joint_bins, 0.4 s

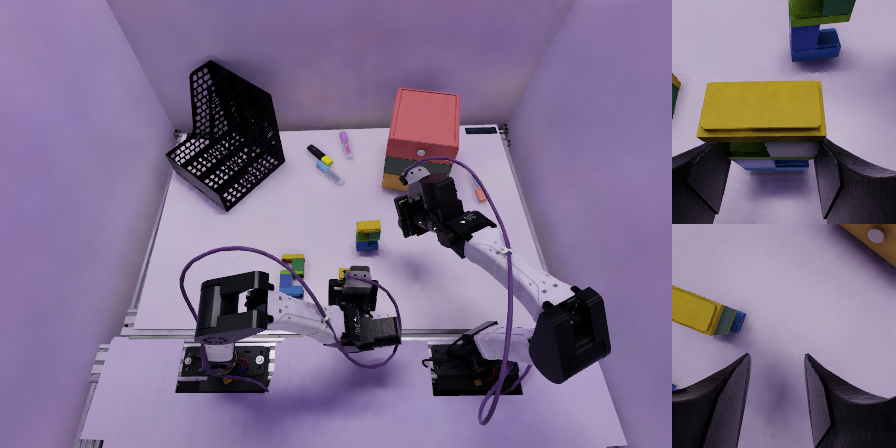R joints 25 72 52 -22 0 0, 314 -155 148, 68 32 -66, 43 -90 0, 43. L joints -87 105 57 -28 -74 -73, 173 -9 70, 96 -1 -27, -2 -100 -4, 62. Camera -185 8 952, 52 2 -86, 0 -100 -2

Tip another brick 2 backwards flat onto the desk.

128 128 128 128 128 128 133 149 111 150 91 186 138 157
